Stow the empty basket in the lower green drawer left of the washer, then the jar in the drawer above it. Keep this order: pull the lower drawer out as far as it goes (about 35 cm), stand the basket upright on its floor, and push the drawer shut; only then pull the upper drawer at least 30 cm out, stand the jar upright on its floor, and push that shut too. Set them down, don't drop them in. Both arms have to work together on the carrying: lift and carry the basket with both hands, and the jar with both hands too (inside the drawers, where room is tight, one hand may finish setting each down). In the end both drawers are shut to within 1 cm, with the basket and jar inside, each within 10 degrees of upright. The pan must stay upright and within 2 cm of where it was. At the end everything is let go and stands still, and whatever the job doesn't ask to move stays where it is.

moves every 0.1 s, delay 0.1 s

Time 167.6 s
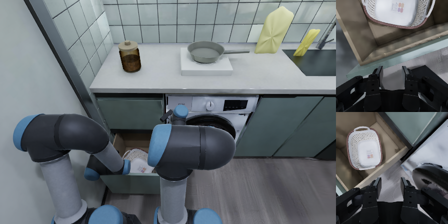C547 R496728417477594524565497576035 L402769368503600498594496466035

R512469495502500504500 L501479474502468504500
R509477496 L501483481501476503500
R506484496 L501488487501483501500
R503491496 L501492493501490501500
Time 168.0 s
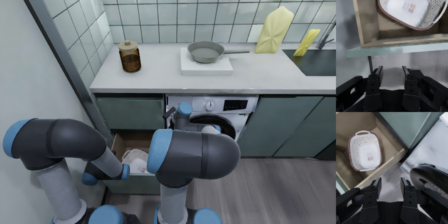C547 R499721416474593526566497575035 L401765362500600499600500490035

R502496496 L501495497501495500500
R501498497 L501497499
R501499497 L501498500
R500500497 L501498500
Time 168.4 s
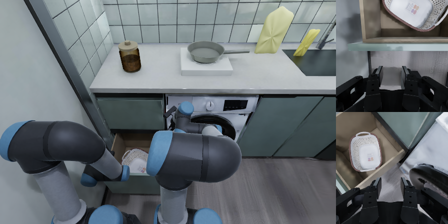C547 R500719416473593526566498575035 L401764361500600500600500497035

R500501497 L501499500
R500501498 L501499501
hold
hold
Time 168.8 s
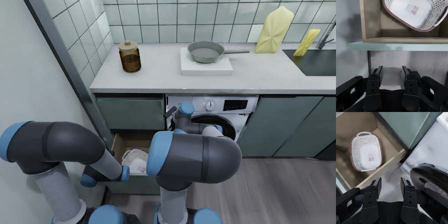C547 R500719415473593526566498576035 L401764361500600500600500497035

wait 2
R501496501 L500506500
R502492501 L500512501
R503488502501500501500 L500518501
R503484502 L500522501
R504482503502499502500 L500524501
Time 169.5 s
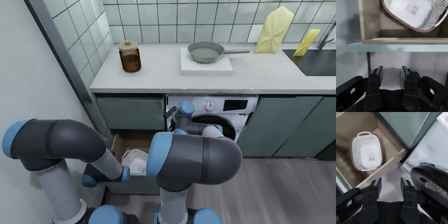C547 R500718415473593525566499576035 L402766361500600500600500497035

R504481503 L500525501
R504481504 L500525501
R504483504502500502500 L500522501
R503483504 L500522501
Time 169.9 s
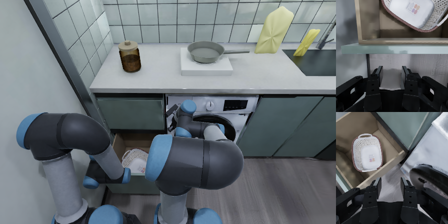C547 R501715415471592526565499576035 L402771361500600500600500497035

R503482504 L500523501
R502482504502500502500 L500524501
R502481505 L500525501501500500500
R502480505502500502500 L500525501
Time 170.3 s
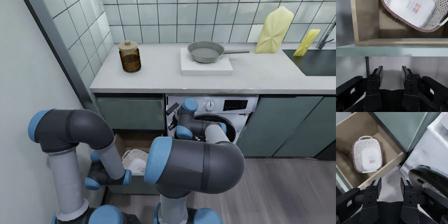C547 R502711415470592527565499576035 L402777361500600500600500497035

R502480505502500502500 L500526501
R503480505503500502500 L500526501
R502482504 L500523500
R502482505 L500517506502500500500
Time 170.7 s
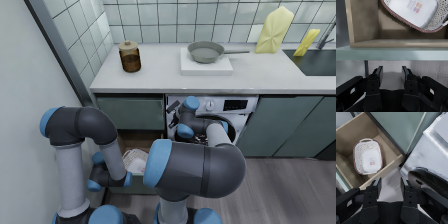C547 R502707416469591528565499576035 L402783362500600501600500497035

R502482505502500502500 L500511512503500500500
R501481506 L500507518505500500500
R501481506 L500504522505500500500
R501480506502500502500 L500503524506500500500
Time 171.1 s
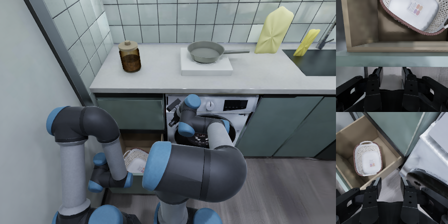C547 R502703417467590529565499576035 L402786364500600504600500497035

R501480506 L500502525506500500500
R501480506502500502500 L500502526506500500500
R501482505 L500502523506500500500
R500482506502500502500 L500502523506500500500
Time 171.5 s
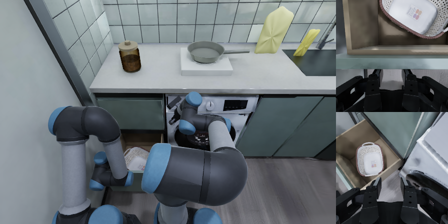C547 R503699418466589530565499576035 L402786370500600509600500497035

R500482506 L500502524506500500500
R499482506502500502500 L500502525506500500500
R499481507502500502500 L500502526506500500500
R499481507502500502500 L500501526506500500500
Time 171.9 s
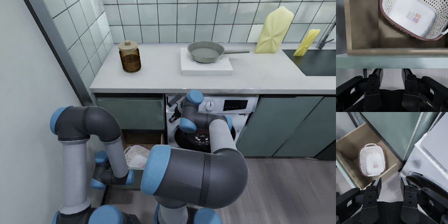C547 R502696419465588531565499576035 L402786375501599513600500496035

R499480507502500502500 L500501526507500500500
R499480507502500502500 L500501526507500500500
R499482506 L500501523506500500500
R499482506502500501500 L500501524506500500500
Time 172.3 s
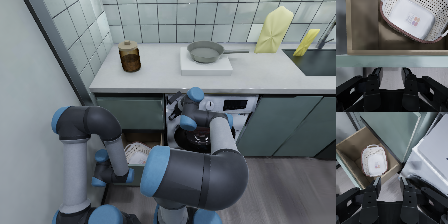C547 R502692420463587532565499576035 L402786381501598519600500496035

R499482506502500501500 L500502524506500500500
R499481506502500502500 L500502525506500500500
R499481507502500502500 L500502526506500500500
R499481507502500502500 L500502526507500500500
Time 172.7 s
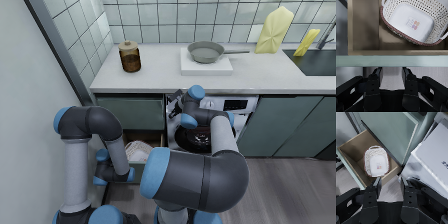C547 R502688421462586533565499576035 L403787387501597523600500496035

R499481507502500502500 L500501526507500500500
R499480507502500502500 L500501526507500500500
R499482506 L500501523506500500500
R499482506502500502500 L500501524506500500500
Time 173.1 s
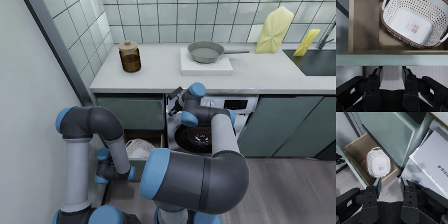C547 R502684422461585534565499576035 L403787392501596529600500496035

R498482506 L500501524506500500500
R498481507502500502500 L500501525506500500500
R498481507 L500502526506500500500
R499480507502500502500 L500502527507500500500
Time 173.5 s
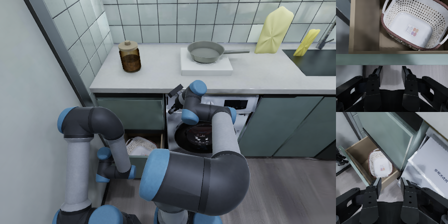C547 R501681423460584535565499576035 L403787398501594533600500496035

R499480507 L500502527507500500500
R499480507502500502500 L500501527507500500500
R499482506 L500501523506500500500
R499482506502500502500 L500501523506500500500
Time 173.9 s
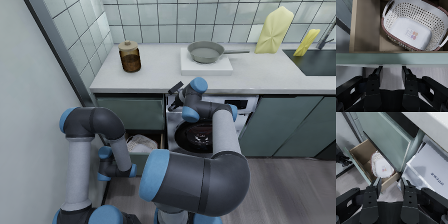C547 R501677424458583536565499576035 L403787404501592538600500496035

R499482506 L500501523506500500500
R498481506502500502500 L500501525506500500500
R498481506 L500501526506500500500
R498481507502500502500 L500501526506500500500
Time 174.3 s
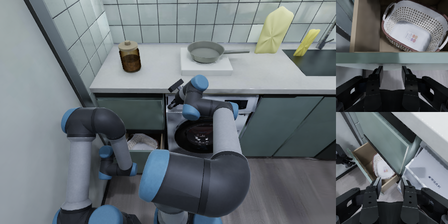C547 R500673426457582537565500576035 L403787409502590543600500496035

R498480507503501502500 L500501527507500500500
R499480507503501502500 L500501527507500500500
R499482506 L500501524506500500500
R499482506 L500501524506500500500
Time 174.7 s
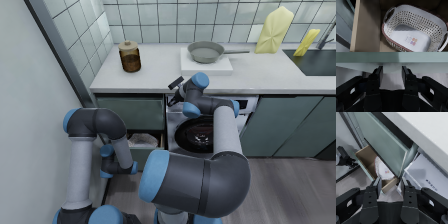C547 R500669427456581539565499576035 L403787416502588547600500496035

R499482506502500501500 L500501524506500500500
R499481506 L500501524506500500500
R498480506502500502500 L500501525507500500500
R498480506 L500501526507500500500
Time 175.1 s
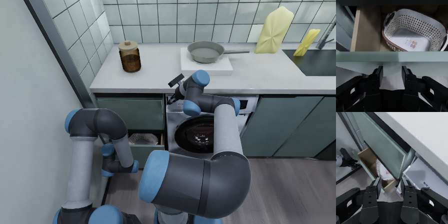C547 R500666428455580540565499576035 L404788421502586552600500496035

R498480506502500502500 L500501526507500500500
R498480506 L500501527507500500500
R499482506502500502500 L500501524506500500500
R499482506 L500501524506500500500
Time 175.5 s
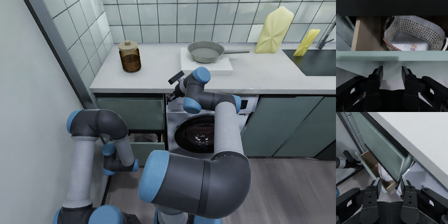C547 R499662429454579540565499576035 L404788427502583556600500496035

R499482506 L500501524506500500500
R499481506502500502500 L500501524506500500500
R499481506 L500501525506500500500
R499481507502500502500 L501501526507500500500
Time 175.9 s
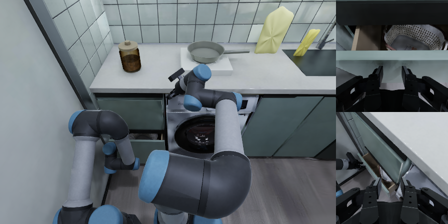C547 R499658430453578541565499576035 L404788432502580560600500496035

R498481507502500502500 L501501526507500500500
R498481507 L501501526507500500500
R498483506502500502500 L500501523506500500500
R499485506 L500501522506499500500
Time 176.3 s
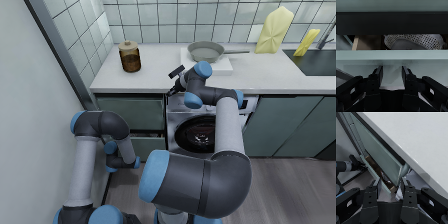C547 R499654431452577543565499576035 L404788438502576564600500496035

R499486505 L500501520505499500500
R499487505501500502500 L500501519505499500500
R499488505 L500501517504500500500
R499489505 L500501516504500500500
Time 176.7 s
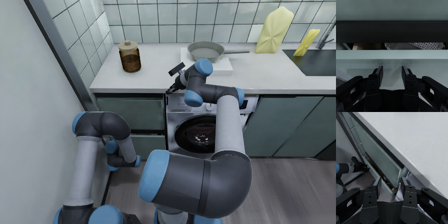C547 R498650432451576543565499576035 L405788443502574568600500496035

R500490505 L500501515504500500500
R500491505 L500501513503500500500
R500492504501500501500 L500501512503500500500
R500493504 L500501511
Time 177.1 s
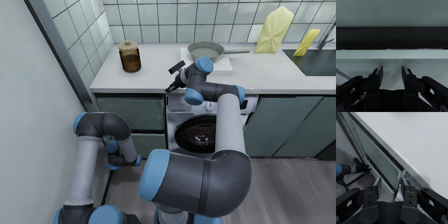C547 R498648433450575544565499576035 L405788447502572570600500496035

R500493504 L500501510503500500500
R500493504 L500501509
R500494503 L500501508
R500494503 L500501507
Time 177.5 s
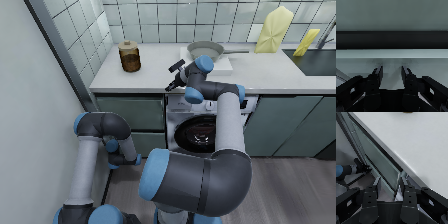C547 R498647433450574544565499576035 L405788449502570571600500496035

R500495503500501501500 L500501507502500500500
R500496503 L500501506
R500496503 L500501506
R500496503 L500501505
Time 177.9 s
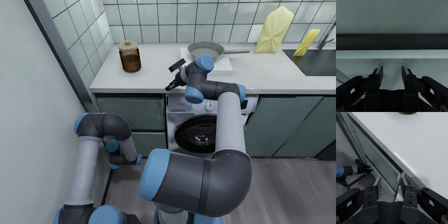C547 R498646434450574544565499576035 L405788450502569572600500496035

R500496503 L500501505
R500496503 L500501505502500500500
R500496503501500501500 L500501505
R500496503 L500501505
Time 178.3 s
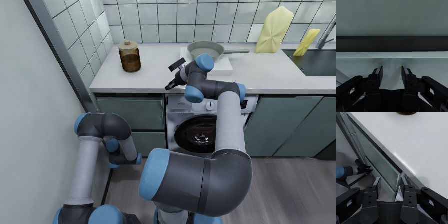C547 R498645434449574544565499576035 L405788452502569573600500496035

R500496503 L500501505
R500496503 L500501505
R500496503 L500501505
R500496503 L500501504
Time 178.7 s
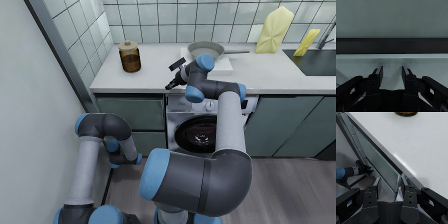C547 R498644434449573545565499576035 L405788453502568573600500496035

R500497502 L500501503
R500498502 L500502502
R500499502 L500502501
R500499502
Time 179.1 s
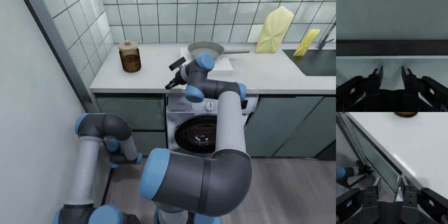C547 R498644434449573545565499576035 L405788453502568574600500496035

hold
hold
hold
hold
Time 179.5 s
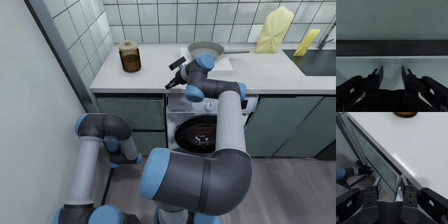C547 R498644435449573545565499576035 L405788454502568574600500496035

L501483488501500500465
L501464476502500500465
L502443475506500500465
L504428477510500500490
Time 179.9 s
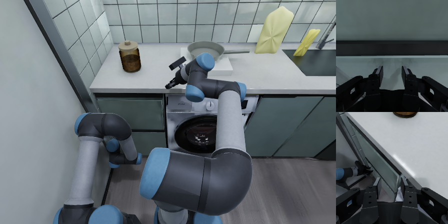C547 R498644435449573545565499576035 L405785451503567574600500496027

L505417486515500500479
L507411493519500500494
L507408498522500500500
L506428500517500499500
